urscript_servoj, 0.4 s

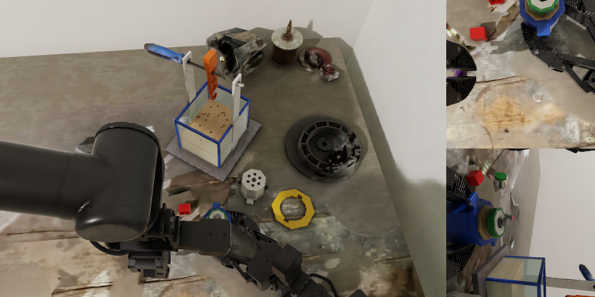R joints -1 -22 43 -97 -11 -2 14, 386 108 35, 53 83 -17, 84 -54 0, 53. L joints 72 131 61 -133 86 71 2, 284 197 72, -2 0 -100, -99 -14 2, 7. Camera 150 59 777, 50 8 -86, 15 -99 0
servoj([-0.0176, -0.3796, 0.7489, -1.6899, -0.1950, -0.0350, 0.2382]) # right
rq_move(126) # right
servoj([1.2613, 2.2800, 1.0636, -2.3258, 1.4931, 1.2361, 0.0336]) # left
rq_move(238) # left

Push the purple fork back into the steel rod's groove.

rq_move(226) # right
servoj([1.0553, 2.4939, 1.0937, -2.3275, 1.1473, 1.1402, -0.4976]) # left
rq_move(255) # left
